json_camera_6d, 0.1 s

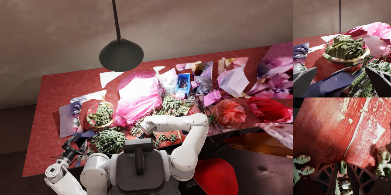R 13 300 1281, 0 53 85, -70 -61 38, 14. L -450 286 1130, 31 -62 72, 94 28 -17, 80. Camera 1260, 0 -53 -85
{"right": {"position": [0.013, 0.300, 1.281], "rotation": [-0.714, 0.592, -0.375, -0.700, -0.606, 0.378], "gripper": 0.014}, "left": {"position": [-0.450, 0.286, 1.130], "rotation": [0.099, -0.728, -0.679, 0.944, 0.284, -0.167], "gripper": 0.080}}

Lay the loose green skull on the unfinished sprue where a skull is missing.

{"right": {"position": [0.013, 0.300, 1.281], "rotation": [-0.712, 0.593, -0.376, -0.702, -0.605, 0.376], "gripper": 0.021}, "left": {"position": [-0.450, 0.286, 1.130], "rotation": [0.099, -0.728, -0.679, 0.944, 0.284, -0.167], "gripper": 0.080}}
